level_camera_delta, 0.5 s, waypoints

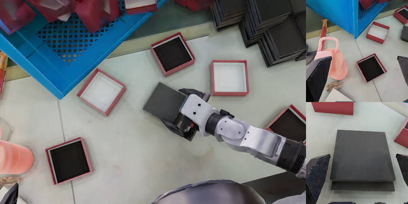R 50 675 171, -73 48 48, 51 -8 86, 82. L -252 449 -7, 11 58 81, 99 -1 -13, 82. Camera 714, 0 96 26, 100 0 0

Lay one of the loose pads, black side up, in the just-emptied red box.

R497515495510500494501 L500500500500500500500
